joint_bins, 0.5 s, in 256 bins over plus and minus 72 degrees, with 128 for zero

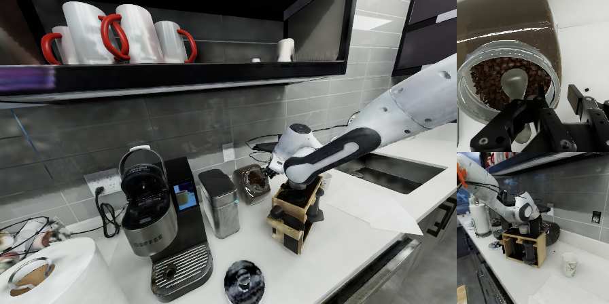R joints 10 17 2 -112 -15 163 -153, 726 150 147, 54 5 -84, -3 -100 -8, 36. Camera 147 519 550, 90 -26 -34, -31 -94 -11

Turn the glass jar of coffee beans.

126 128 129 128 129 127 127 0
